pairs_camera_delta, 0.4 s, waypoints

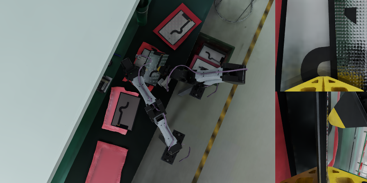R 138 -140 1443, -78 -31 54, -47 -28 -84, 5. L 27 -164 1486, 35 -36 86, 90 38 -21, 0. Camera 1486, 0 -10 -99

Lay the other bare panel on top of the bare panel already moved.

R: position x=-2 y=+1 z=-2 rotation rx=+0.2 ry=-2.0 rz=+0.1 grip=-5 | L: position x=+6 y=+5 z=+3 rotation rx=-1.3 ry=+1.7 rz=+0.0
